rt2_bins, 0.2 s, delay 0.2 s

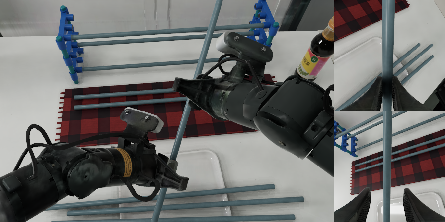R 313 -67 297, 64 29 -71, -6 -90 -42, 41. L 223 -3 193, 31 -59 -75, -54 -76 38, 12. Camera 11 12 717, 54 -3 -84, -3 -100 1

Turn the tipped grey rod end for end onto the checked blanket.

0 139 132 118 129 127 129 167 127 127 128 128 128 128 255
